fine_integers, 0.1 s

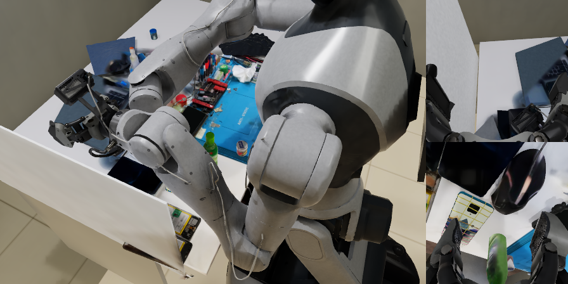R 377 122 88, 1 2 -100, 58 -82 -1, 89. L 479 249 339, 97 -5 -23, -5 -100 0, 121. Camera -18 567 868, 27 -56 -78, -90 -44 0
37677,12245,8842,-29772,-9450,-204,8902,47867,24879,33868,24349,-665,19341,12060

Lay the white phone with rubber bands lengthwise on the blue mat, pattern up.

35486,14428,8591,-30313,-7050,-315,9033,47866,24883,33861,24373,-668,19317,12060
